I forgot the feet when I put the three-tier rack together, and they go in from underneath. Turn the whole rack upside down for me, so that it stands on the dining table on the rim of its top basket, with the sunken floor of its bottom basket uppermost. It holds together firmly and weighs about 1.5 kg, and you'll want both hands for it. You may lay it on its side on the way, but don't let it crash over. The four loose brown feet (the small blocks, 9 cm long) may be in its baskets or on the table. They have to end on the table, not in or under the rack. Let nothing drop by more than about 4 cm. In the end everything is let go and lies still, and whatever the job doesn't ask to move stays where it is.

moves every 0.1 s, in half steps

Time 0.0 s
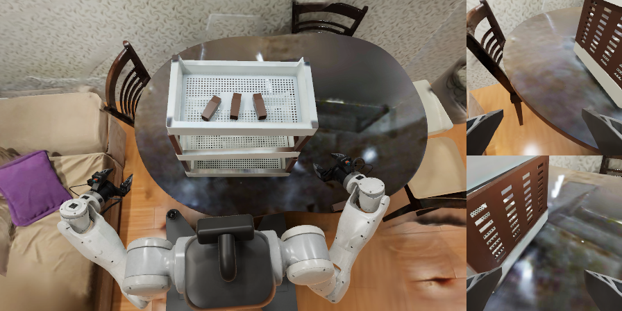C568 R588769352463559572589499546080e575754241 L389766338526559577595500469080e424758237

R487514489500500500460 L526516501500504500460
R476530476500500500460 L552530501498508500460
R454552460498500500460 L589550501496514500460e528496457
R441564454498500502460e442500437 L609560501496516502460e529492447
R425574451498500502471e431496434 L628572495494520501470
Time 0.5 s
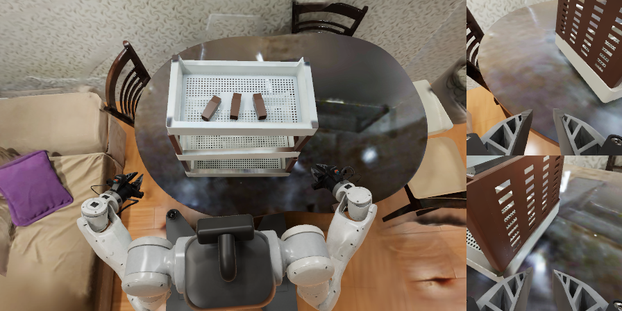C568 R579778346464558573589498546012e565755232 L406776339532560573592500460014e430757230

R419580452496502502488 L632572497496520500486
R414576460 L631570499496520500500
R414570468 L630570497496520500500e536494474
R421560478 L620564498496518500500e528494479
R428554485 L614560495496518500500
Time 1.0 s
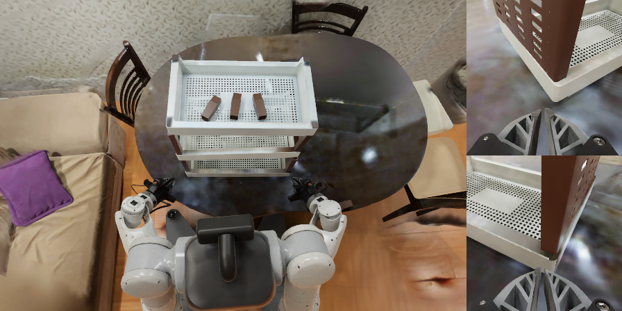C568 R560794339464559572589499545003e549754222 L437793339542563565584501446004e440757224

R441544492 L594550497498516500500
R449538495498502504500 L580544496498512498500
R464528498 L558532498498508500500
R470520499 L544524498498506500500
R484510500 L522512500
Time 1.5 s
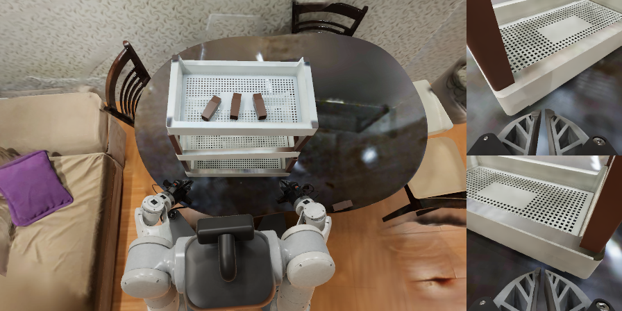C568 R550801339464559572590500544003e542753221 L452801338547564561579500439004e444757223

R494506499 L508506499
R500504498
hold
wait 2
R499500512 L501500514
R499500526 L501500526
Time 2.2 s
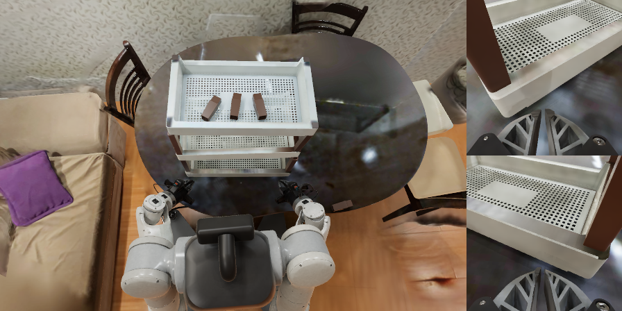C568 R549802339464559572590501544003e542753221 L453802339547564561579500439004e444757224

R500498538 L500498536
R500496540 L498498538
R500496544 L500498542
R501496548 L500498544
R502496558 L499498554
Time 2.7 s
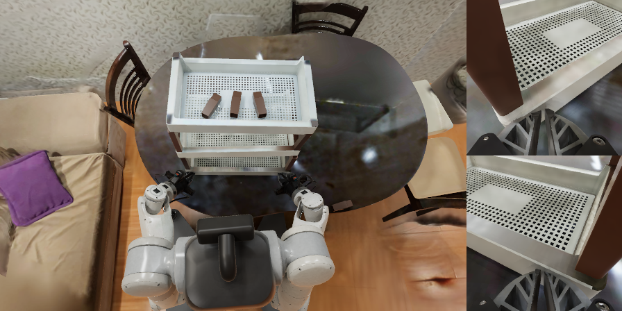C568 R549803349464560572590501544003e545758230 L453802350547564560579500439004e443760234

R501494570 L498496564
R500490578 L497496573
R500490582 L498496577
R502490576 L497496571
R501490568 L498496562
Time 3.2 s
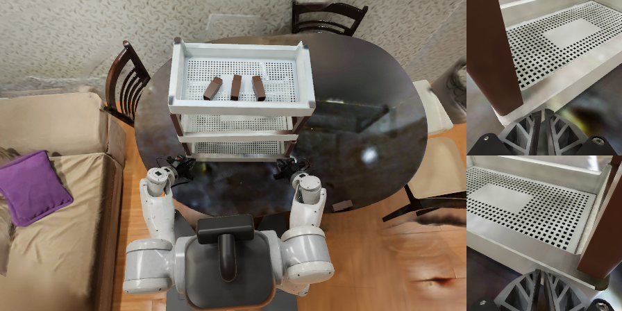C568 R549803366464559572590501544002e548762245 L453802366547564560579500439003e441762250

R502490556 L497496551
R503490546 L498496542
R503492532 L497498528
R502494524 L496498519
R501496514 L497498510
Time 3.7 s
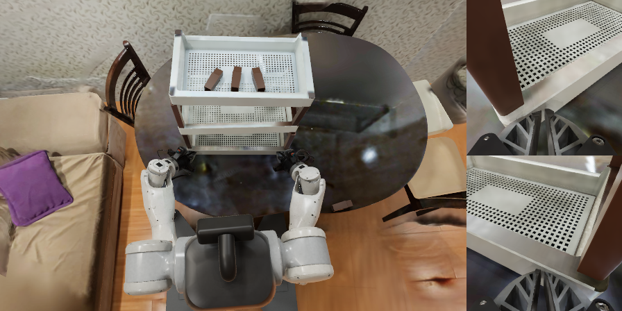C568 R549802374464559572590501544002e549763252 L453802373547564560579500439003e440762257

R501496506 L496498504
R500496502 L496498502
R500498502 L496498502
L496498502
L496498500
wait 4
R500478482502498500500 L492480483502502498500
R500458460502492500500 L485462465502502496500
R498428440504484502500 L468432457505504493500
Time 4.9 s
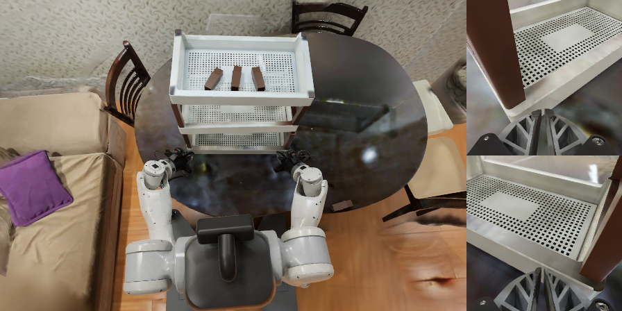C568 R548795370460557572587500549002e551762249 L451796370550562561578499437003e437762255

R497406432506478503500 L459410456507506491500
R494390436508474503540 L450392463509508491540
R492386440508472503540 L451386469509510489540
R489378447511472505540 L452380479509510489540
R487376453511474505525 L454376486509508491526e418476508
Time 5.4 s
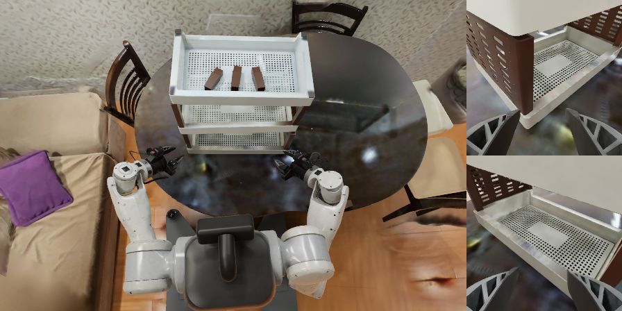C568 R544765355440548564573500568051e562759243 L441768361561552560572495430051e426760253

R482374462511476507513 L461372492509508491513e411470513
R479370468513478507500e570478515 L463376492509510493500
R476368476513480509500e577474525 L470372501509510493500
R476374478511480505500 L473370507509508493500
R473370489511484507500 L481368512507506493500e424448546
